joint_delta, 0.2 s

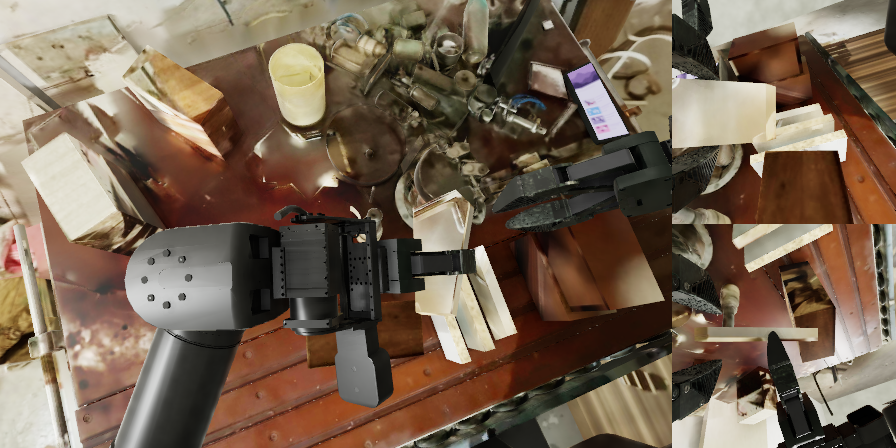R joints -90 -69 79 -136 -16 0 44, 357 -2 304, 17 77 -62, 40 52 76, 49. L joints -70 59 -57 -106 1 -66 -65, 333 82 250, -10 -65 -75, 33 69 -65, 66. Camera 311 242 765, 23 -9 -97, -36 -93 0

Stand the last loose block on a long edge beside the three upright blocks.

R505500503498502503497501 L504498506493498505503459
